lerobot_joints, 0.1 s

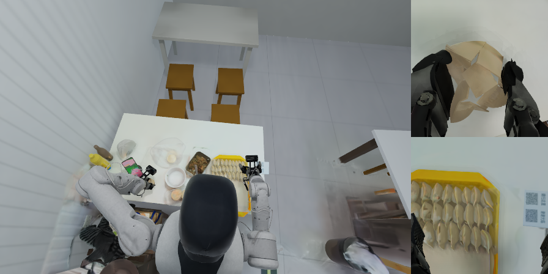R joints -88 -73 92 -126 -74 1 65, 461 -258 217, 81 9 -58, 13 -99 3, 120. L joints -26 -38 88 -104 -13 5 4, 304 393 29, 28 -13 -95, -44 -90 0, 44. Camera 30 -1 1364, 46 3 -89, 10 -99 2
{"right_j1.pos": -88.1, "right_j2.pos": -73.4, "right_j3.pos": 91.6, "right_j4.pos": -126.2, "right_j5.pos": -74.4, "right_j6.pos": 0.9, "right_j7.pos": 64.6, "right_grip.pos": 100, "left_j1.pos": -25.8, "left_j2.pos": -38.3, "left_j3.pos": 87.7, "left_j4.pos": -104.1, "left_j5.pos": -13.1, "left_j6.pos": 5.1, "left_j7.pos": 4.1, "left_grip.pos": 36}

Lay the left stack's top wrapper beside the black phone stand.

{"right_j1.pos": -88.1, "right_j2.pos": -73.4, "right_j3.pos": 91.6, "right_j4.pos": -126.2, "right_j5.pos": -74.4, "right_j6.pos": 0.9, "right_j7.pos": 64.6, "right_grip.pos": 100, "left_j1.pos": -23.7, "left_j2.pos": -38.7, "left_j3.pos": 86.4, "left_j4.pos": -102.9, "left_j5.pos": -13.2, "left_j6.pos": 5.1, "left_j7.pos": 4.8, "left_grip.pos": 35}
